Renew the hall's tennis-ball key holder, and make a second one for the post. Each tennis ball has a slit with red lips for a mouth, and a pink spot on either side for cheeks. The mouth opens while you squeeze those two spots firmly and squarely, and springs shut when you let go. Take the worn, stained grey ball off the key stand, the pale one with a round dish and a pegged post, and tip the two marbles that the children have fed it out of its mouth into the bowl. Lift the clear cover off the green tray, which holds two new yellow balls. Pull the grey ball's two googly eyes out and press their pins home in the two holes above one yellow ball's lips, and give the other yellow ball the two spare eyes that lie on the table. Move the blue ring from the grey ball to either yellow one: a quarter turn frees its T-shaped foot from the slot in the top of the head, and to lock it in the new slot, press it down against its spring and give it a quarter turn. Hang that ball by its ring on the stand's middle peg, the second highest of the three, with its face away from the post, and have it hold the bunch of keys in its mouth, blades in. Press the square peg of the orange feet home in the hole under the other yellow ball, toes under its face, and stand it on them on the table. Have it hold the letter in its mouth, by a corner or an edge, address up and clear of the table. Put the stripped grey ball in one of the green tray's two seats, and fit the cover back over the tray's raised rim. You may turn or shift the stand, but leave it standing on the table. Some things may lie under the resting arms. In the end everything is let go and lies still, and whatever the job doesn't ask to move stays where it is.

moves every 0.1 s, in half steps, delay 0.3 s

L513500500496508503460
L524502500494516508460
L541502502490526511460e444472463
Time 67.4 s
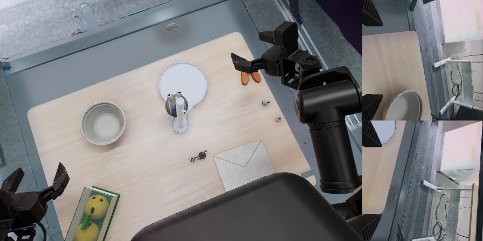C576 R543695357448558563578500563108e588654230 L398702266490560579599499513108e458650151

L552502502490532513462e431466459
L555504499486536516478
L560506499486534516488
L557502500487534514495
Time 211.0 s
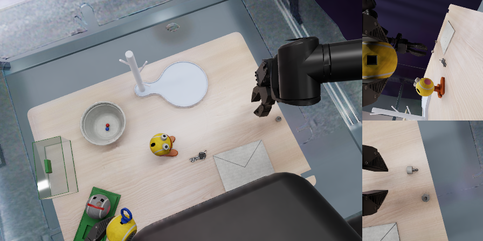C576 R559715312501600497514497401034e611599293 L464678226562519576422524557056e390595161

R517510510503496495500
R514508509
R514508509502496496500
R515508509
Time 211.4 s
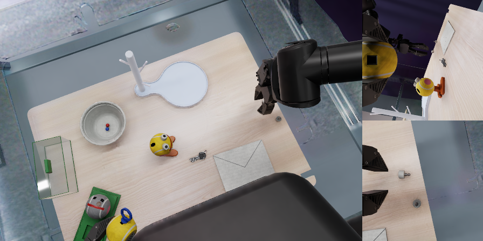C576 R562717315504600500518499402034e610599294 L464678226562519576422524557056e390595161

R513508506500496496500
R511506505
R505502503
hold
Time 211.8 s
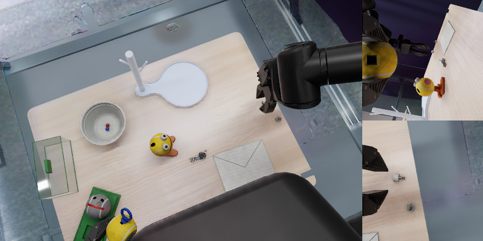C576 R564718317506600501521500402034e610599294 L464678226562519576422524557056e390595161

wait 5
R504506502
R503512504500502500500
R504514502501504498500
R500514500
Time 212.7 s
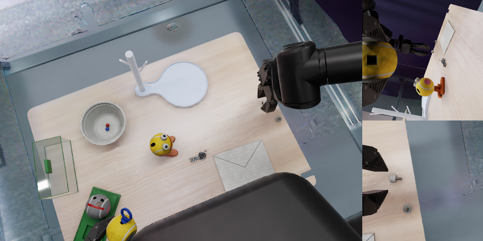C576 R565719317507600501522499402034e610599294 L464678226562519576422524557056e390595161

R501514503500504500500
R502512501
R502514501
R500516500502502501500
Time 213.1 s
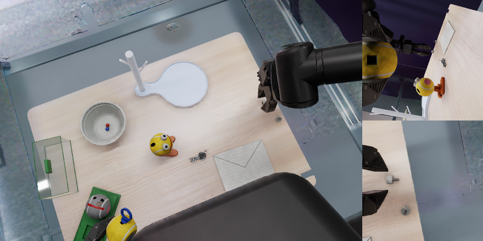C576 R566721318508600501520500402034e609600294 L464678226562519576422524557056e390595161

R500514500
R499512497
R498514499
R498514499
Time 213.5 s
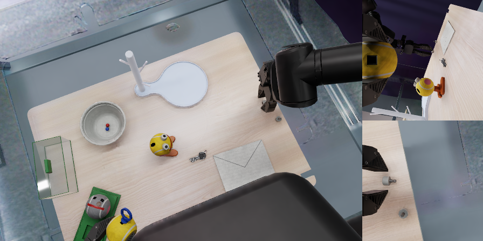C576 R567724319508600502518500402034e609602294 L464678226562519576422524557056e390595161

R498514499
R498514499
R497512496
R497508496
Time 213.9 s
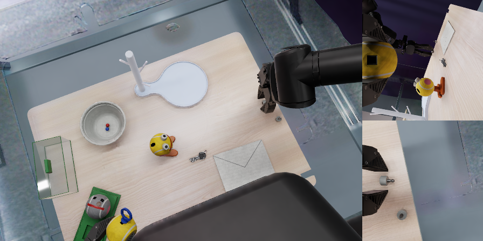C576 R567726319508600502518501402034e608603294 L464678226562519576422524557056e390595161

R497504496
R496504498
R496506498
R500500500
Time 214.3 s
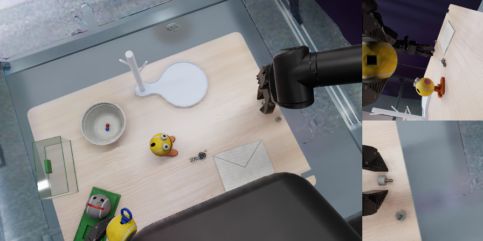C576 R567728319508600502518500402034e607604295 L464678226562519576422524557056e390595161

R500500500
hold
hold
R501500498500500500466
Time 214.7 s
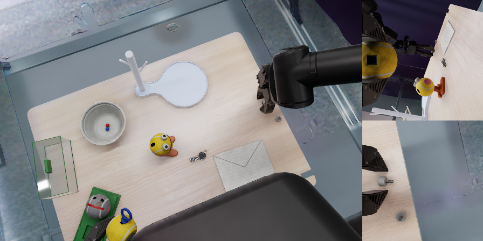C576 R567728319508600502517501402034e607604295 L464678226562519576422524557056e390595161

R501500498500500500466
R500502496500500500475
R501504494498500499484
R501502494498500499484
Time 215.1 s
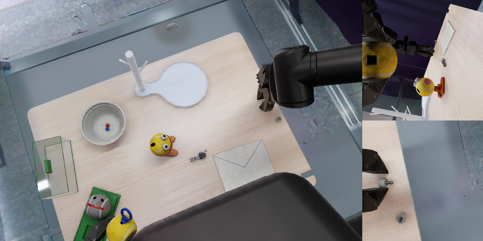C576 R567728320508600503518501402021e607604295 L464678226562519576422524557056e390595161

R501502494498500499484
R501504494
R501504494
R501502494
R501502494
R501504494
R501504494
R501502494
R501502494
R501482494
R501460494
R486454498496506503490 L499500506501498498490
R473462496493510506490 L499500511502496496490
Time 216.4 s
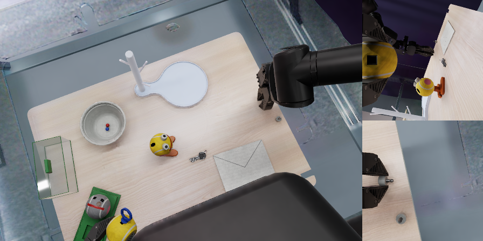C576 R567727319508600502518501402017e607603295 L464678226562519576422524557056e390595161

R449470492486514511490 L498500519504494495490
R435474488482520514490 L498500523504490495490
R453484498491512509490 L499500517504494497490
R453484496489512508490 L501498516504494497490
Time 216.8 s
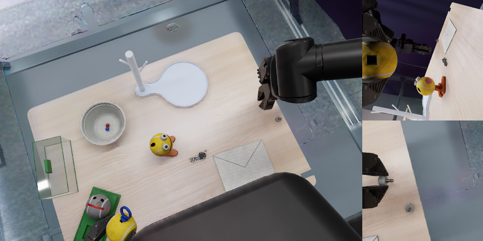C576 R564720317506600496513495401017e608600295 L464678227561518578421524556056e390597161

R444482483482518511490 L496498522504492497490
R447482491487516509490 L500496520503494495490
R447482491487516509490 L496498522504492495490
R439480485482520511490 L497498525504490495490
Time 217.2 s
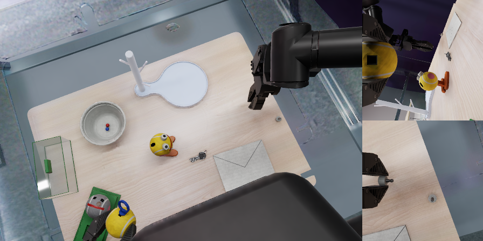C576 R554716314497599485502485401017e606601297 L463678231556515581418525552056e390600162

R450484490484514510490 L500496520504494497490
R450484490484514510490 L497496521504494497490
R438480482482520511490 L496498527504490495490
R448484489487516509490 L498498523504492495490
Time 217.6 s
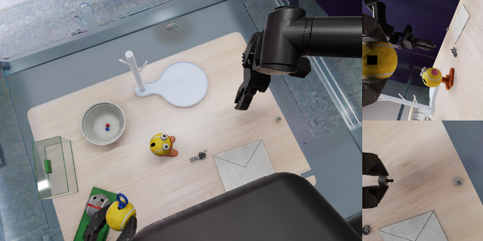C576 R542712312487596475491474404017e602602299 L463678235552512584416527548056e391604163

R450486490487516509490 L499498522504492497490
R440482483482520511490 L495498524504490497490
R449484487485516508490 L500496520504494495490
R450484490485516508490 L499496522504494495490
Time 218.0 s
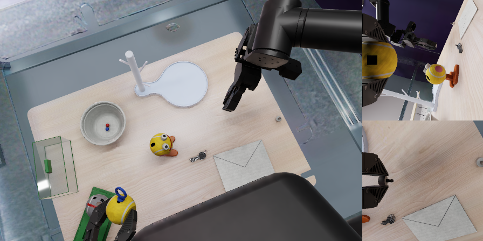C576 R532709309477591467483462409017e598604300 L462678239547510588414528543056e391607164

R439480485482520511490 L497498525504490495490
R447484486487516509490 L499498522504492497490
R449484485486516507490 L499498522504492497490
R440480483481520509490 L497498525504490495490
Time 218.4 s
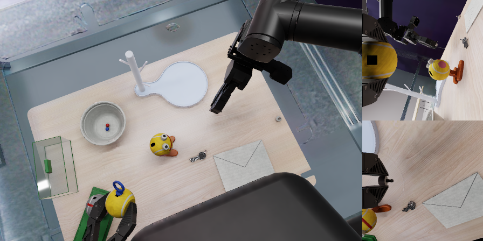C576 R521705306466585459475450417017e595606300 L462678243542507590413529539056e392611165

R445484485485516508490 L499496522504492495490
R447484486486516507490 L497498521504492497490
R438480482481520509490 L497498525504490495490
R443482485485516508490 L500496524504492495490
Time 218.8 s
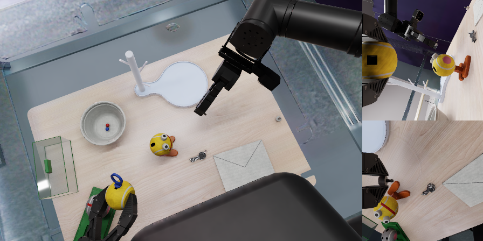C576 R509701303455577455468440427017e591609301 L461678247536504593411531534056e393615167

R446484484486516507490 L498496523504492495490
R436480481481520507490 L495496524504490495490
R444482483483518508490 L498496523504492495490
R444484483484518506490 L498498523504492497490
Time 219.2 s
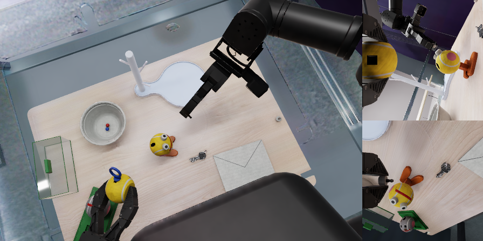C576 R498697300446570454463430438017e588612300 L460677251531501595410533529056e395619168

R437480484481520507490 L496498527504490495490
R440480483483518508490 L498496523504492495490
R441484484484518506490e491534482 L498496523504492495490e514520498
R439480480484520506490e490536480 L494498526504490495490e517522497
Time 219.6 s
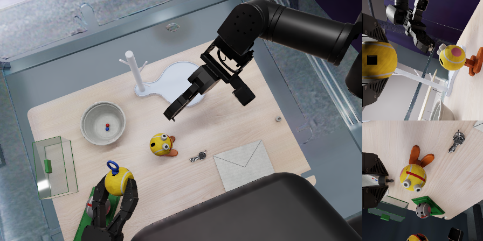C576 R486693297436561454459422453017e585617299 L460677256524498597409535523056e396622169

R441480479483518508490 L498498523504490497490
R441480479483518508490 L495500524504490497490
R435480479482520505490 L497498525504490495490
R442480477482516505490 L495498524504490495490
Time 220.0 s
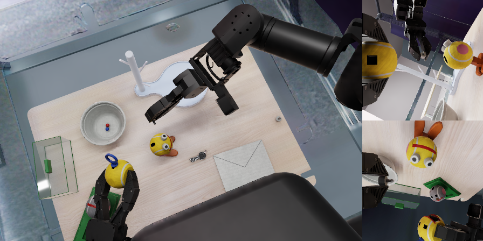C576 R474689295427553457457416468017e583622296 L459677260518495598409537519056e399627170

R444480478484516506490 L498496523504492495490
R446482484484516506490 L496496522504492497490
R456484480487512505490 L495496520504492497490
R464488483489510504490 L497498516504494497490
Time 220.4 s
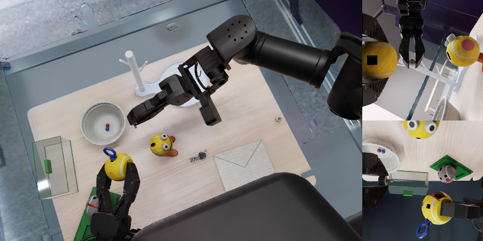C576 R462685292420546462457411484017e581627293 L458677265511493599409539513056e402631171

R468486483491510505490 L500498513504496497490
R474490484492508503490 L499498513503496499490
R487492481495504502490 L498498508
R496494480 L500498504
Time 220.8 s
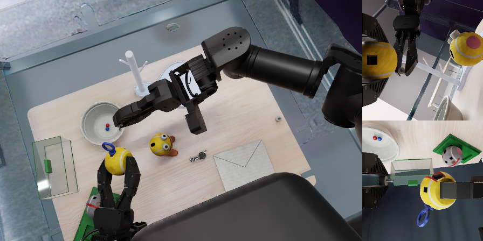C576 R453682289415540466459409495017e580631290 L458677268507491599409541510056e403634172

R502496481
R503498484
R502498486
R503496484
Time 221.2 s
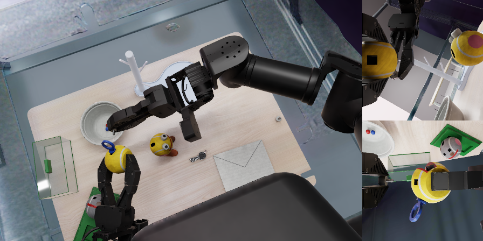C576 R450681286414538467460408499017e581633288 L458677269505490599409541509056e404634173

R502498490
R501498494
hold
hold
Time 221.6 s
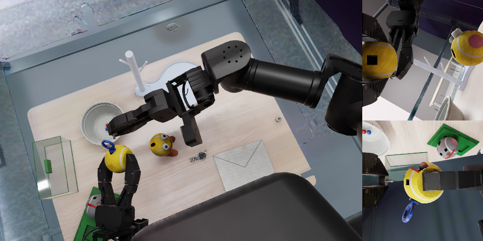C576 R451680283414538467460408499017e582634287 L458677269505490599409541509056e404635173

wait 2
R505496498502500501490
R511494496504498500490
R508496497
R505494494504498502490
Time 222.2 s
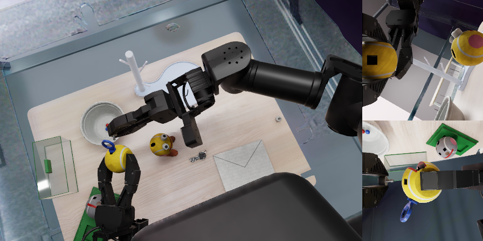C576 R451680282414538467460408499017e583634287 L458677269505490599409541509056e404635173

R507494490
R508494488502498501490
R506496487
R504498486
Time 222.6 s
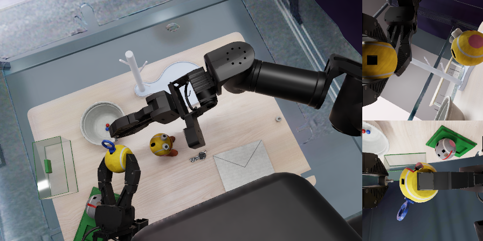C576 R453679281414539467460408496017e585633287 L458677269505490599409541509056e404635173

R503500488
R503502488
R503500488
R503500488
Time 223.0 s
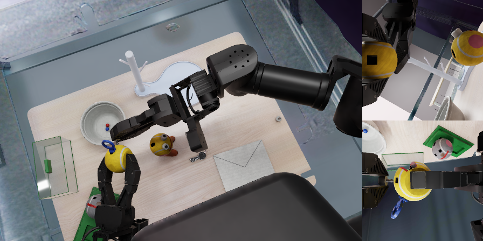C576 R454678279414539467461408495017e587633286 L458677269505490599409541509056e404635173

R504500486
R503500484
R504500482
R503500484
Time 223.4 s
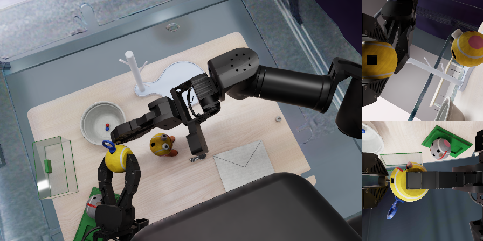C576 R454678278414539467460408495017e588633285 L458676269506490599409541509056e404635173

R503500488
R502500490
R502500490
R502500490
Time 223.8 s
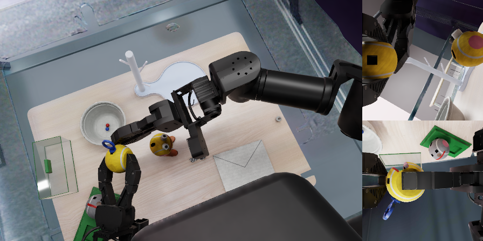C576 R454678276414539468460408495017e589634285 L458676269505490599409541509056e404635173

R502500490
R502500490
R502500490
R500500500500500500490
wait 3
R501500498500500500514
R501500498500500500514
R501500498500500500512
R499500497500500500506
hold
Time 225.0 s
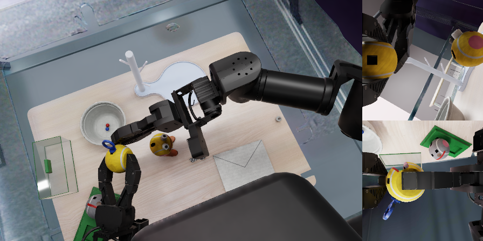C576 R454678276414539468460408495021e589634284 L458677269505490599409541509056e404635173

hold
hold
hold
R496502509
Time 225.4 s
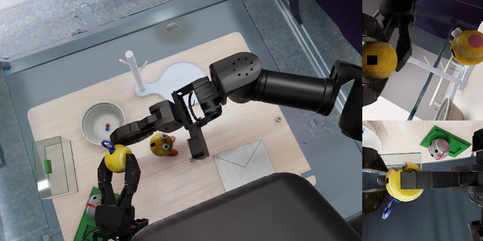C576 R454678276414539468460408495030e589634284 L458677269505490599409541509056e404635173

R493502515
R491500520
R491498515
R491498515
R491498515
R491498520
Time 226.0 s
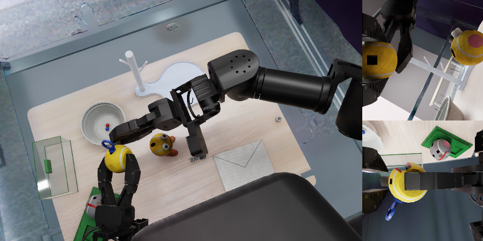C576 R454679277414539468460408495030e588634285 L458677269505490599409541509056e404635173

R492498516
R495498511500500500470
R497498505500500500470
R497498505500500500479
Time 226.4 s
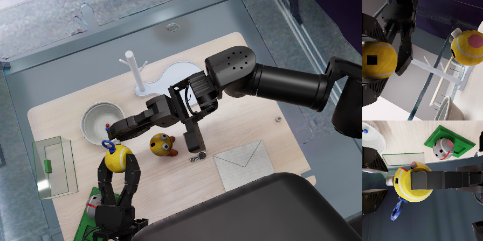C576 R452679280414539468460408495030e586634286 L458677269505490599409541509056e404635173

R497498505
R497498505
R497498505
R497498505
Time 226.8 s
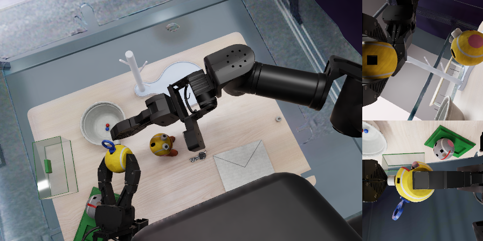C576 R452679280414539467460408495000e585634286 L458677269505490599409541509056e404635173

hold
hold
hold
hold
R502500496
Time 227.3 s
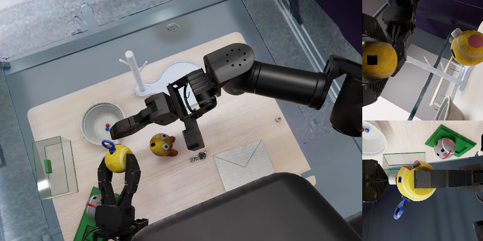C576 R452679281414539467460408495000e585633287 L458677269505490599409541509056e404635173

R503500495
R503502493
R505502494
R504502491
R504502491502502501500
R504502491
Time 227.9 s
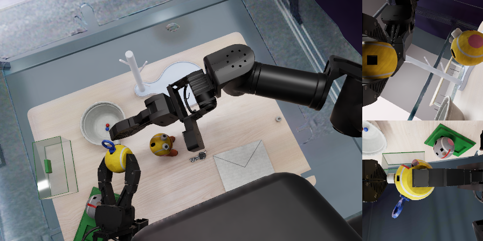C576 R452678280414539467460408495000e585634286 L458677269505490599409541509056e404635173

R507502490
R506500487
R505500485
R504500486
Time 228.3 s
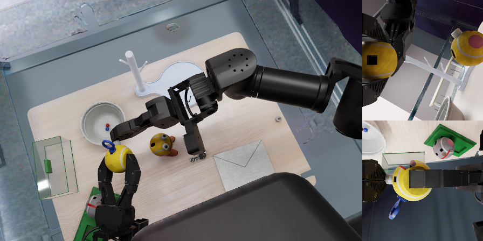C576 R452678279413539469460408495000e587634285 L458677269505490599409541509056e404635173

R504502486
R504502486
R504500486
R504500486
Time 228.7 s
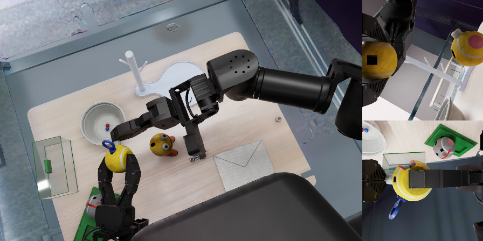C576 R452678279413539470460408495000e588634285 L458677269505490599409541509056e404635173

R504502486
R504502486
R504502486
R513496506497498501534
R523492526497498501534
R538494537494502499526 L497502501
R544498543492508498510
R561508530485514495500
R569516517478520494500
R551516508484514497500
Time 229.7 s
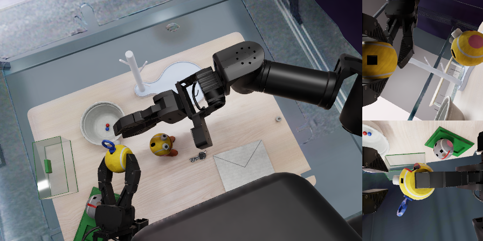C576 R458677283413538468460408498031e590632286 L458677269505490599409541509056e404635173

R550516506484512497500
R561512511479516497500
R557518511483516494500
R556518508482516496500
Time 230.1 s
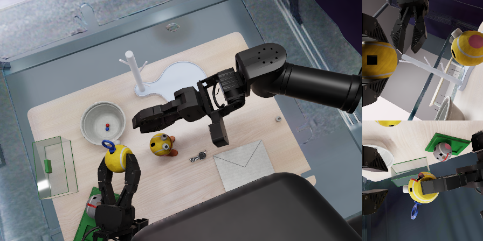C576 R469679286411537473459410514032e600629283 L458677269505490599409541509056e404635173

R564514510478518496500
R559520510483514494500
R558516509482514496500
R564514510479518497500
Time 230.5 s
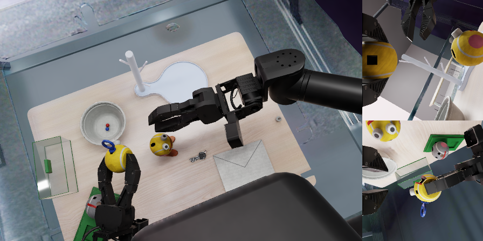C576 R480681288409535478460414531032e609626279 L458677269505490599409541509056e404635173

R558518509483514494500e532484478
R557518506483514494500e530484479
R564516510479518497500
R558520507482514496500
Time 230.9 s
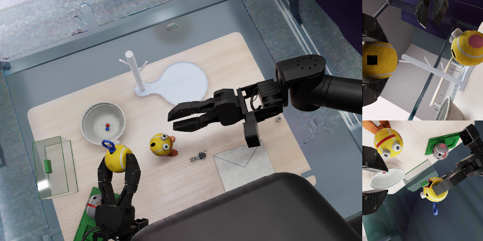C576 R491684291408535484461421547032e616621276 L458677269505490599409541509056e404635173

R559520505482514496500
R567520507479518497500
R564524505483514494500
R560526504483514494500
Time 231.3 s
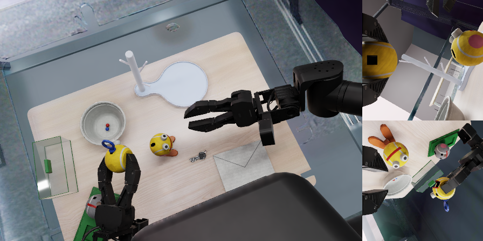C576 R502687293407535489466428561032e621617273 L458677269505490599409541509056e404635173

R565524506479518497500
R565526504482516496500
R565526504482516496500
R568526505480516495500
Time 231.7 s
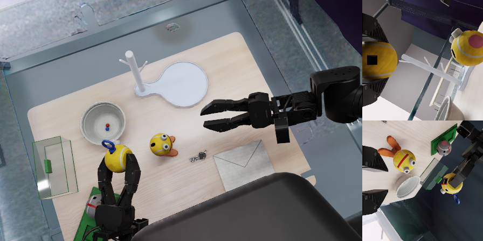C576 R514690295407536495472438573032e625613271 L458677269505490599409541509056e404635173

R567528503483516494500
R566528504482516496500
R571528504481518498500
R569530503482516496500
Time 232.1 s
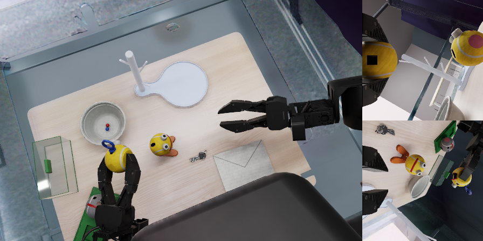C576 R527695297407537501481449584032e628611269 L458677269505490599409541509056e404635173

R568532501482516496500
R571532504482516496500
R570534502482516496500
R568532501482518496500
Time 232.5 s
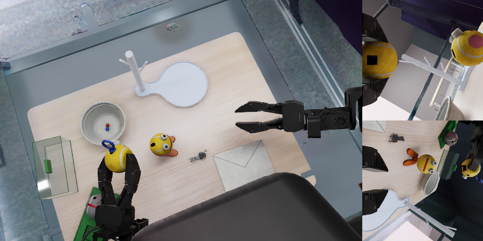C576 R539700299408539508491460591032e629610267 L458677269505490599409541509056e404635173

R569532499482518496500
R572534498482516496500e503518475
R571534500482516496500e502522472
R571532504483520499500
